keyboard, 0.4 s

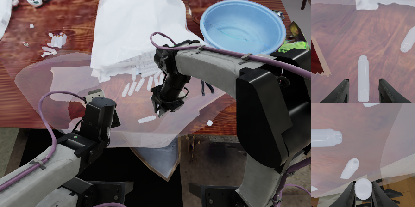R -1 518 203, -33 89 -31, 66 -2 -75, 17. L -199 517 213, -22 68 70, 96 0 29, 32. Camera 574, -2 91 42, 100 3 0

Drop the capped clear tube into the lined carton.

R> d10 r5 w1 k1 e5 j1 x15 L> f7 w1 x1
